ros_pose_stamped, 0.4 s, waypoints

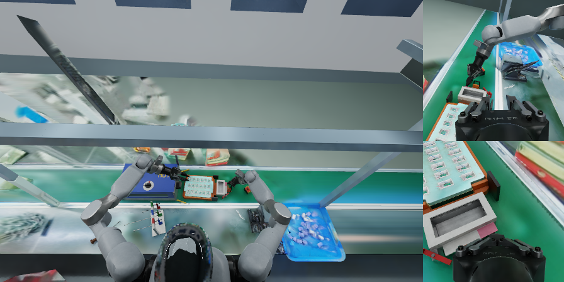R 636 -222 20, 28 47 -84, 86 -51 0, 0. L 521 79 300, -6 -88 -48, -98 -5 21, 31. Camera -62 -48 1348, 66 -2 -75, 0 -100 3
right_pose: {position: {x: 0.6359, y: -0.2222, z: 0.0203}, orientation: {x: -0.834, y: -0.473, z: -0.248, w: 0.138}}
right_gripper: {position: 0.0000}
left_pose: {position: {x: 0.5211, y: 0.0787, z: 0.2997}, orientation: {x: 0.659, y: -0.552, z: 0.300, w: 0.413}}
left_gripper: {position: 0.0314}

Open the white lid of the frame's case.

right_pose: {position: {x: 0.6350, y: -0.2137, z: 0.0322}, orientation: {x: -0.833, y: -0.474, z: -0.248, w: 0.139}}
left_pose: {position: {x: 0.5211, y: 0.0790, z: 0.2995}, orientation: {x: 0.659, y: -0.552, z: 0.300, w: 0.413}}
left_gripper: {position: 0.0322}
